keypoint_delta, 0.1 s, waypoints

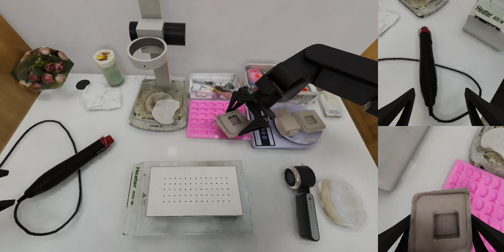R 136 416 253, -59 77 -25, -39 0 92, 74. L -367 350 60, 55 73 40, 61 -2 -79, 69. Base. Camera 485, 0 87 50, 100 0 0

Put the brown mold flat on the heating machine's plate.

R501500499491501517505499487 L500498500503499497497501504 B500500500
